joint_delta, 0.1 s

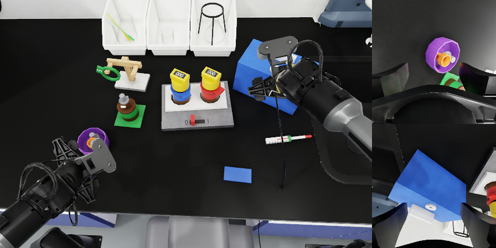R joints 26 93 -74 -29 50 31, 395 -196 178, 59 -14 -80, -8 97 -23, 85. L joints -28 52 -24 38 49 12, 205 306 98, 56 22 -80, 69 42 60, 78. Camera -9 4 697, 48 6 -87, 4 -100 -4

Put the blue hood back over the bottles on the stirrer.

R504553462300470760501 L500500500500500500501
